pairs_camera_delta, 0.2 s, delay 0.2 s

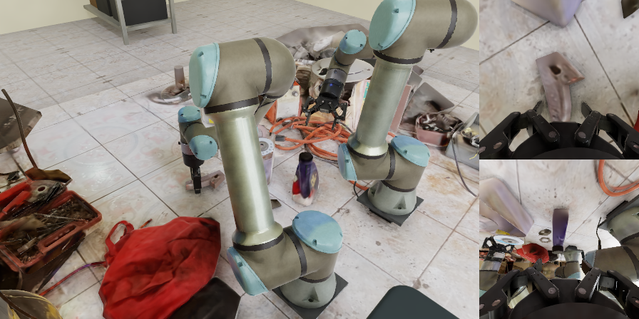R 277 -114 1193, -35 90 -26, 90 25 -36, 88. L -163 97 1291, 0 78 62, 21 61 -77, 87. Camera 884, 1 -79 -62

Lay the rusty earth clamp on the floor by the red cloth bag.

R: position x=+0 y=+0 z=+0 | L: position x=+0 y=-5 z=-3 rotation rx=+0.0 ry=+0.1 rz=+0.1 grip=-22
